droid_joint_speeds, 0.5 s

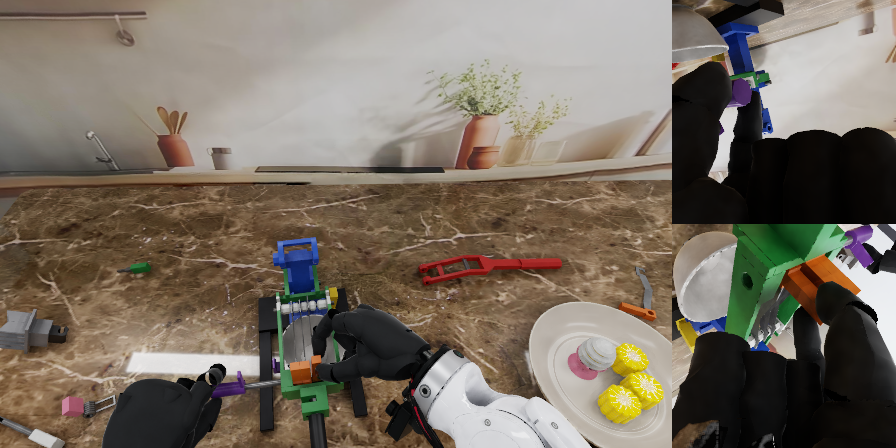R joints -96 -69 65 -104 -32 -7 13, 377 15 141, -16 97 -17, -97 -12 21, 9, tips 13 -140 193, 19 -149 181, -25 -133 94, -8 -135 88, 8 -125 80. L joints 116 -54 -64 -100 75 19 45, 350 143 102, 51 -64 -57, 80 11 59, 13, tips -1 138 196, 5 154 185, -23 131 94, -13 128 84, 4 124 76. Camera 160 -10 625, 69 0 -73, 0 -100 0

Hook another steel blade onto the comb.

[-0.04, 0.00, 0.00, -0.05, -0.01, 0.05, 0.00, 1.00, 0.000, 0.000, 0.000, 0.000, 0.000, 0.000, 0.000, 0.000, 0.000, 0.000, 0.000, 0.000, 0.000, 0.000, 0.000, 0.00, 0.00, 0.00, 0.00, 0.00, 0.00, 0.00, 1.00, 0.000, 0.000, 0.000, 0.000, 0.000, 0.000, 0.000, 0.000, 0.000, 0.000, 0.000, 0.000, 0.000, 0.000, 0.000]
